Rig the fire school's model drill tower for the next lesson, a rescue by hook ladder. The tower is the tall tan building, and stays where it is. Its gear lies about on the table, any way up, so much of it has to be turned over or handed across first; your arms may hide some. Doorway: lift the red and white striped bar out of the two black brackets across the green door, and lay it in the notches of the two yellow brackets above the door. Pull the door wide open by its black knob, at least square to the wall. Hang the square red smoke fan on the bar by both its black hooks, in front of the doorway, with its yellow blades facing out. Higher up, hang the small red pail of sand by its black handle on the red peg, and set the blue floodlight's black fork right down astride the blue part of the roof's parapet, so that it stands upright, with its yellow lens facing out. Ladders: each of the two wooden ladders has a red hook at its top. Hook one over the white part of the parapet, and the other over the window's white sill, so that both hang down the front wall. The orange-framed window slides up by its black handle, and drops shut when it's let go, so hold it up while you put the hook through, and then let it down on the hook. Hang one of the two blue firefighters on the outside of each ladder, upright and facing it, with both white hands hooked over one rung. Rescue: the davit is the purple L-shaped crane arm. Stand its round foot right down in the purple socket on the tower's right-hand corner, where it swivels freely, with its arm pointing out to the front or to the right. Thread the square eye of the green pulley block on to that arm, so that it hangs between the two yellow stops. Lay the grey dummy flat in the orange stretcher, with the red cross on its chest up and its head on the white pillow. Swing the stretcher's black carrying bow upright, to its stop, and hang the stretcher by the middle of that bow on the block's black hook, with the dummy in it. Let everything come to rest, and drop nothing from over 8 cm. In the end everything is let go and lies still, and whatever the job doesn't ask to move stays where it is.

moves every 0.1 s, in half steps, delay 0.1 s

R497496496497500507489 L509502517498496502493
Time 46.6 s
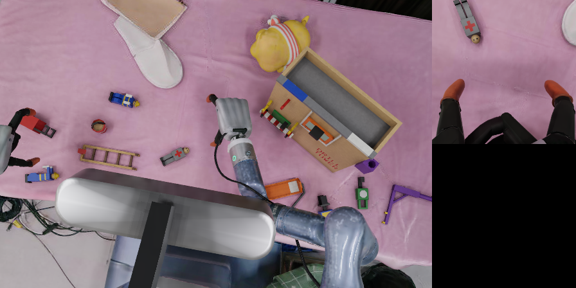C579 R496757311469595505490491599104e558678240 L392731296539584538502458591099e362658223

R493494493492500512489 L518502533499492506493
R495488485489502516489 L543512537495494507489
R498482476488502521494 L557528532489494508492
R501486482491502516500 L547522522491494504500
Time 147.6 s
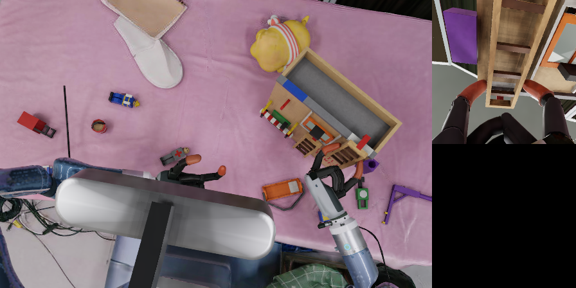C579 R570716283560474576425516565047e596668195 L496717277567438541573564476060e395671261

R500512498
R502514498
R499510496
R499504496
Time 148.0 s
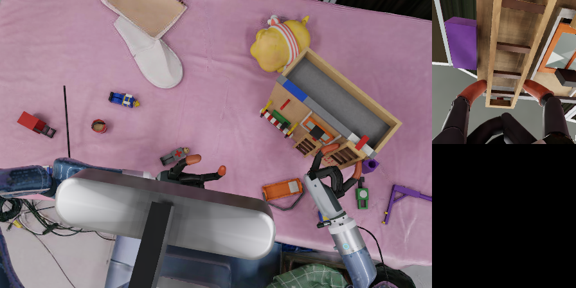C579 R571718283560474576425516565047e595670196 L496717277567438541573564476060e395671261

hold
hold
R500500498498500500520
R500500498498500500520
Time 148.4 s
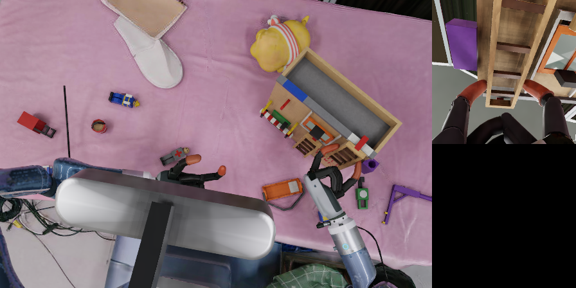C579 R570718283560474576425516565047e595670196 L496717277567438541573564476060e395671261

R502500500500500500516
R502502500500500500506
hold
hold
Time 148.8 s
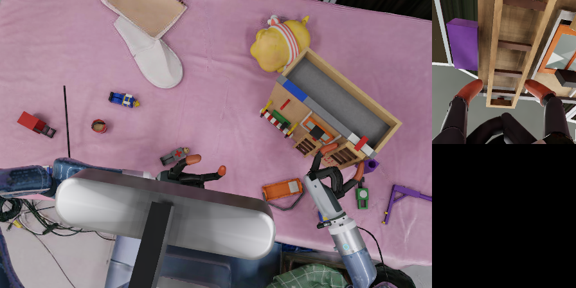C579 R571718283560474576425516565056e595670195 L496717277567438541573564476060e395671261

hold
R489504486
R479508473
R472506469
R474500470
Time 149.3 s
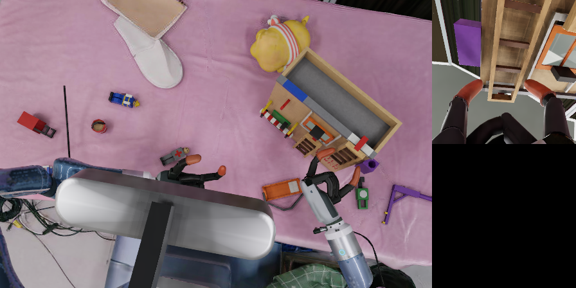C579 R568719279560474576425516564056e595671194 L496717277567438541573564476060e395671261

R479496475
R492474489500500500470
R500452502500500500470
R507464507500500500489
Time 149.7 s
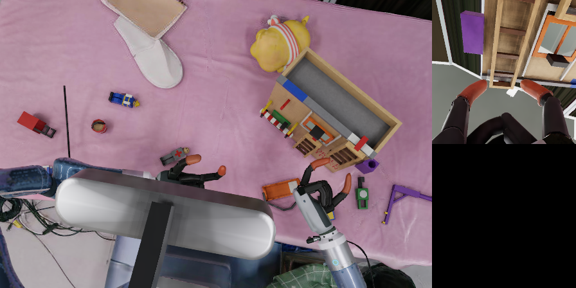C579 R564716275560475576425516564037e596670192 L496717277567438541573564476060e395671261

R505486505
R502498502
hold
hold
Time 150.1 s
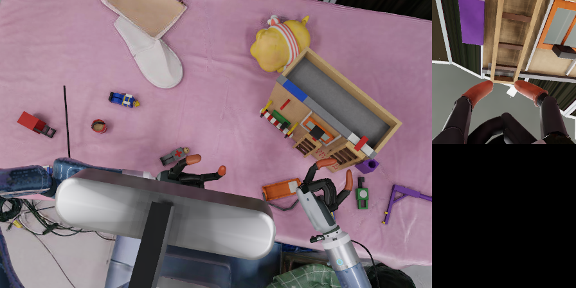C579 R565713276560475576425516564029e597666192 L496717277567438541573564476060e395671261

R498500502e500500502
R489506508499496494500e499502504
R474516515496492491500e498504511
R463526521495486487500e497508515
R454536525493484483500e495510519
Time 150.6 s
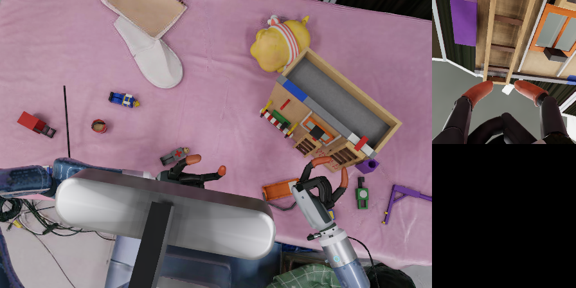C579 R562715278555473579423521561029e596667193 L496717277567438541573564476060e395671261

R446542528492480477500e494510523
R441548531491478475500e493510528
R439554532491476471500e492512532
R437560532490476467500e488512535
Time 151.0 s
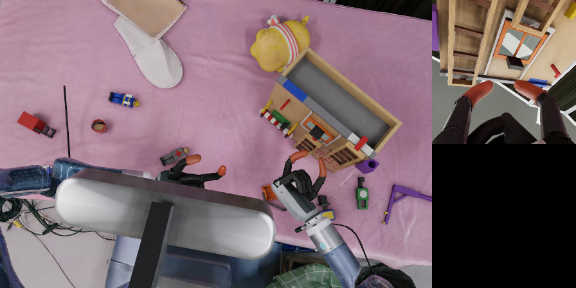C579 R551724284539471587421537548029e595669198 L496717277567438541573564476060e395671261

R441562533489476463500e487512537
R445566535489474463500e485512537
R451568533491474461500e483514540
R458568534492476457500e481514540
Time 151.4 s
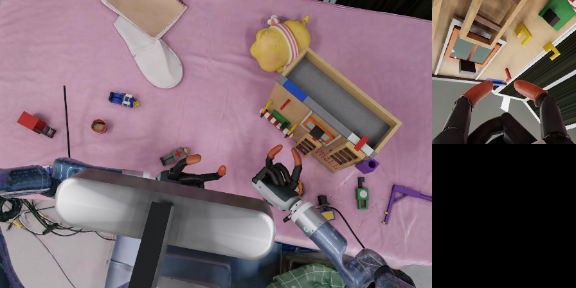C579 R540737290514471595427561530029e592671206 L496717277567438541573564476060e395671261

R464566535492478457500e479512540
R474562533490480457500e477510541
R482558534492482457500e477510539
R488552535492484457500e475510539
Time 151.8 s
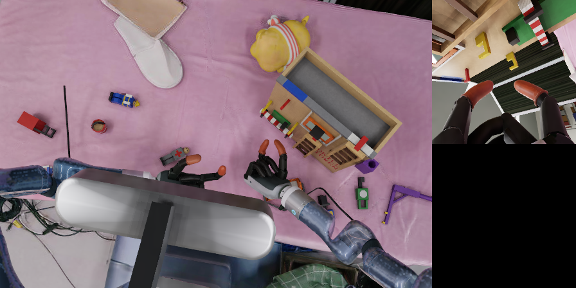C579 R534751297491476597446583515029e588673214 L496717277567438541573564476060e395671261

R496548531492486459500e474508537
R502542530493488461500e474508533
R507538527491492465500e473506531
R507528525494490467500e475504531
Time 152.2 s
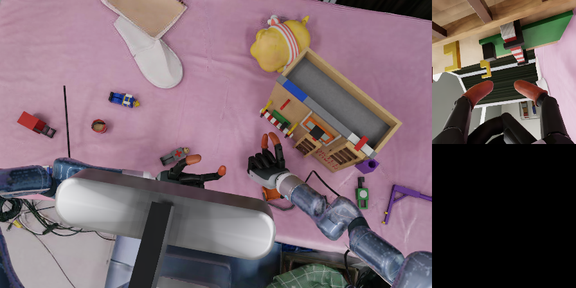C579 R534760303476487596472596506029e583675221 L496717277567438541573564476060e395671261

R510522523494492469500e476504527
R512518518493496475500e480504522
R509512517496496478500e481504518
R508510513495498483500e484504515
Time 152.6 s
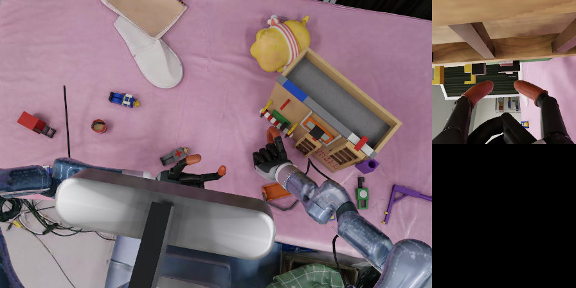C579 R536764308469496595492600501029e579675226 L496717277567438541573564476060e395671261

R506508509495498487500e488502510
R503504506499500494500e493502507
Re498502502
hold
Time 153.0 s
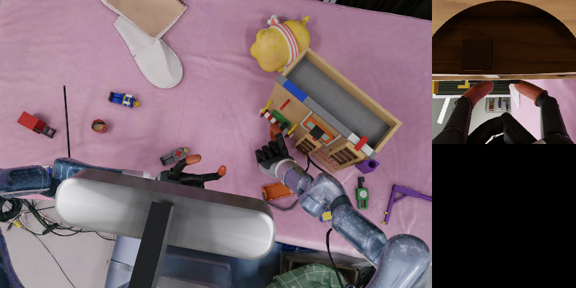C579 R537765309469501595500600499029e577675228 L496717277567438541573564476060e395671261

hold
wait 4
R501502504
R499500508
R496500511
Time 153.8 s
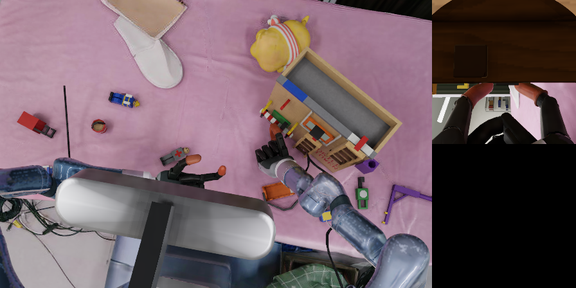C579 R537765310468500595500600500029e577676228 L496717277567438541573564476060e395671261

R495500507
R497500507
R498500509
R496500511
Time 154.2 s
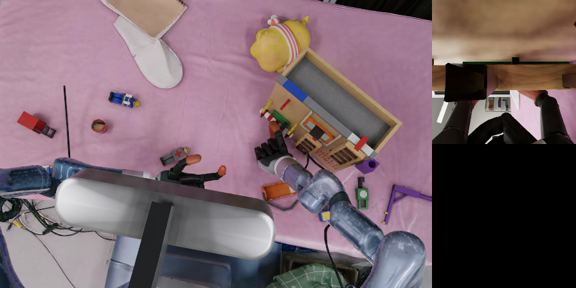C579 R537765312468500595500600500029e575675229 L496717277567438541573564476060e395671261

R497500507
R495500507
R496500509
R496500509
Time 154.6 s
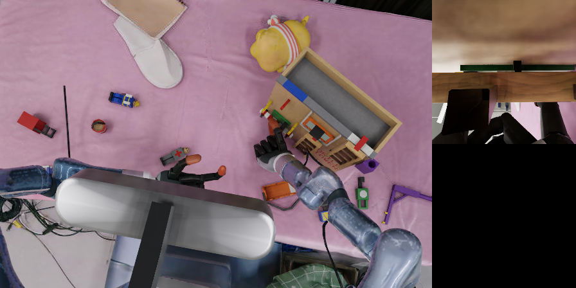C579 R536765313468500595500600500029e574675230 L496717277567438541573564476060e395671261

R497500507
R495500507
R496500509
R496500509
